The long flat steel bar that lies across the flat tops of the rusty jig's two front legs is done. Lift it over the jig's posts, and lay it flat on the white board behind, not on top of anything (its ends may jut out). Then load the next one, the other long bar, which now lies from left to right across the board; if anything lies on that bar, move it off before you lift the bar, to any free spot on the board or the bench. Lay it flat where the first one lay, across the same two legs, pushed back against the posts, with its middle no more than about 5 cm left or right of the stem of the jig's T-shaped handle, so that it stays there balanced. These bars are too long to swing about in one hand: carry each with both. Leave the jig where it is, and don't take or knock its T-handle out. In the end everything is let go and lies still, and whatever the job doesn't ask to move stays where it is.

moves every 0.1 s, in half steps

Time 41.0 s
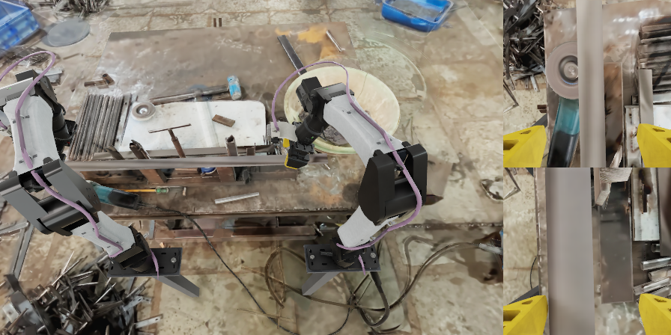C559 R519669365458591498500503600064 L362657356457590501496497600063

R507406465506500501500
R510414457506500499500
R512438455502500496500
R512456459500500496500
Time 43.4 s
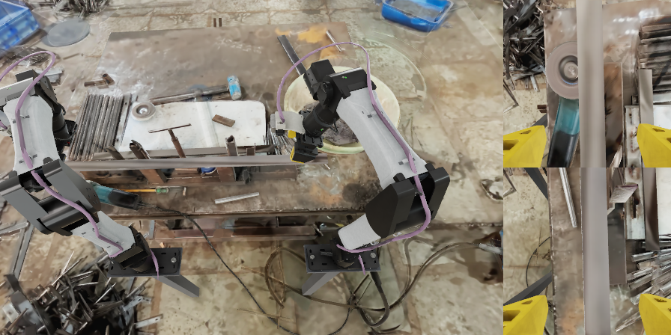C559 R521653359459591504500496600064 L362657356457590501496497600063

hold
hold
hold
hold
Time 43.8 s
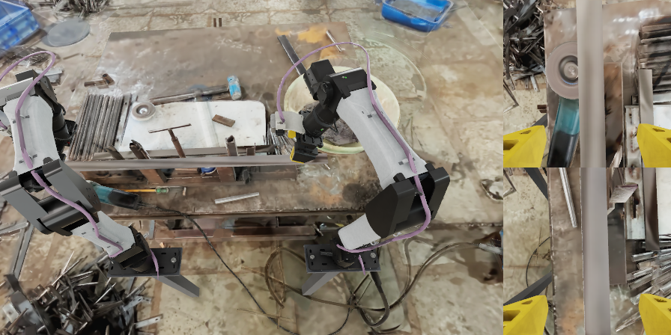C559 R521653359459591504500496600064 L362657356457590501496497600063

done
